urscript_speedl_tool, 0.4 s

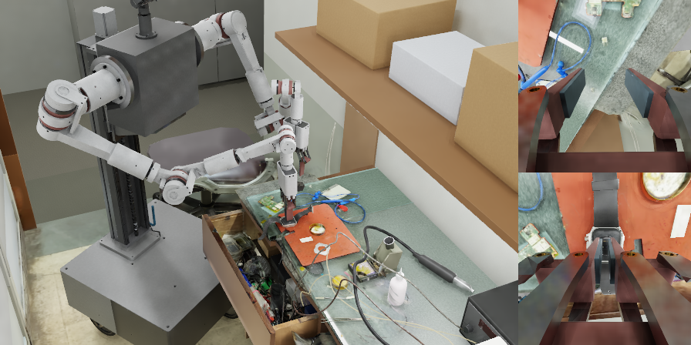R 97 1251 1583, 6 100 2, 27 1 -96, 7. L 125 1199 1771, 1 100 0, -77 0 64, 48. Camera 1292, 0 56 83, 100 0 0

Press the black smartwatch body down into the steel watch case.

speedl(in_tool([0.000, 0.010, 0.021, 0.00, 0.00, 0.00]), a=5) # right
rq_move(231) # right
speedl(in_tool([0.000, 0.000, 0.000, 0.00, 0.00, 0.00]), a=5) # left
rq_move(96) # left
